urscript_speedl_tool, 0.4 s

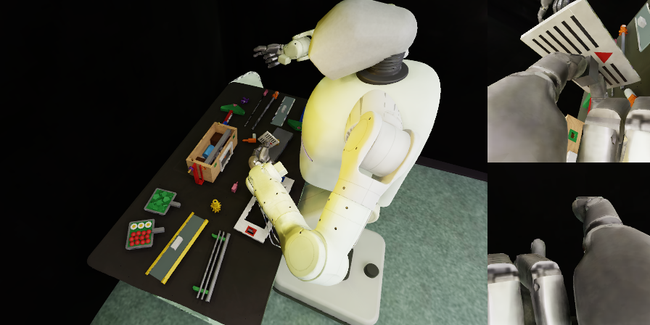R 60 593 1202, -100 5 -5, -1 -78 -62, 48, tips -36 -68 203, -33 -124 202, -15 -76 100, 4 -80 92, 22 -87 79. L 91 715 713, 44 -23 87, -26 90 36, 12, tips -29 94 190, -30 113 190, -12 79 98, 5 80 91, 24 86 80. Camera 863, 0 76 65, 100 0 0

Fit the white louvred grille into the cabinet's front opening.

speedl(in_tool([0.000, 0.000, 0.000, 0.00, 0.00, 0.00]), a=5) # right
rq_move(127) # right
set_thumb([0.000, 0.000, 0.000]) # right
set_index([0.000, 0.000, 0.000]) # right
set_middle([0.000, 0.000, 0.000]) # right
set_ring([0.000, 0.000, 0.000]) # right
set_little([0.000, 0.000, 0.000]) # right
speedl(in_tool([-0.054, -0.016, -0.040, 0.27, -0.79, -0.68]), a=5) # left
rq_move(255) # left
set_thumb([0.000, 0.000, 0.000]) # left
set_index([0.000, 0.000, 0.000]) # left
set_middle([0.000, 0.000, 0.000]) # left
set_ring([0.000, 0.000, 0.000]) # left
set_little([0.000, 0.000, 0.000]) # left
